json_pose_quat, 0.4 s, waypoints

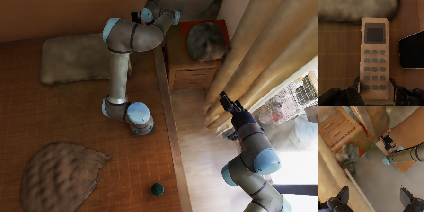R 376 243 514, 6 91 -42, -72 33 61, 87. L 169 1016 63, -22 1 -98, 10 99 -1, 51. Camera 29 -19 1284, 8 35 -93, 98 -22 0
{"right": {"position": [0.376, 0.243, 0.514], "rotation": [0.235, -0.318, 0.781, 0.484], "gripper": 0.087}, "left": {"position": [0.169, 1.016, 0.063], "rotation": [0.109, -0.050, -0.993, -0.002], "gripper": 0.051}}

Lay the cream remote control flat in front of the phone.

{"right": {"position": [0.377, 0.244, 0.514], "rotation": [0.235, -0.317, 0.781, 0.484]}, "left": {"position": [0.164, 1.040, 0.037], "rotation": [0.106, -0.044, -0.993, -0.004], "gripper": 0.010}}
